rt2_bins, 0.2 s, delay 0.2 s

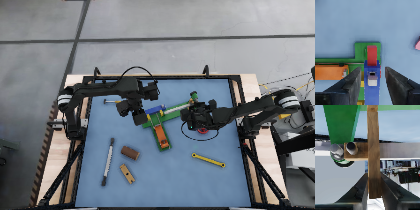R 122 -162 142, 81 30 -51, -34 94 2, 12. L 65 117 166, 0 0 -100, 94 33 0, 26. Camera -301 10 1031, 42 1 -91, 0 -100 -1

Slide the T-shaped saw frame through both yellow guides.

0 130 128 128 125 127 128 255 128 128 128 128 128 128 169
